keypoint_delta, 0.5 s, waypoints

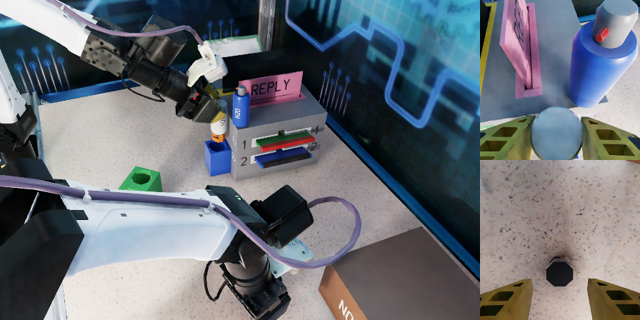R 52 605 333, 20 97 14, 60 0 -80, 41. L -27 487 692, 81 57 13, 16 0 -99, 33. Camera 658, 2 67 74, 100 -3 0

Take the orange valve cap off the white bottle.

R509488479511477551520492546 L484492456513454466527475395
